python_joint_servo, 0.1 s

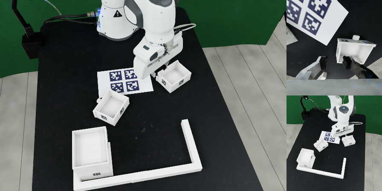R joints 15 6 1 -170 -9 181 37, 311 109 95, 6 3 -100, -53 85 0, 35. Camera 853 -56 776, -54 11 -83, 19 98 0
arm.servo_j([0.267, 0.113, 0.019, -2.959, -0.154, 3.159, 0.648])
arm.gripper.move(0.035)

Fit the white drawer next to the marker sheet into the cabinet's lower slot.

arm.servo_j([0.394, 0.144, -0.072, -2.970, -0.141, 3.201, 0.715])
